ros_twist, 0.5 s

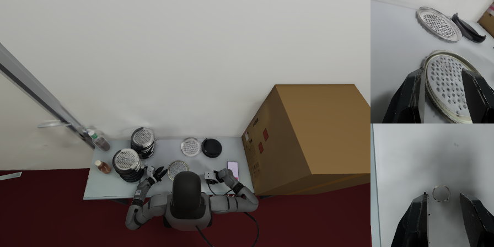R 169 -134 26, -1 50 -86, 100 0 -1, 30. L 225 151 62, 72 -65 -23, -49 -72 49, 35. Camera -81 24 1197, 50 0 -87, 1 -100 1

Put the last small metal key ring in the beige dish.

right_twist: {linear: {x: -0.003, y: 0.004, z: -0.020}, angular: {x: 0.00, y: 0.00, z: 0.00}}
right_gripper: {position: 0.029}
left_twist: {linear: {x: 0.000, y: 0.000, z: 0.000}, angular: {x: 0.00, y: 0.00, z: 0.00}}
left_gripper: {position: 0.036}
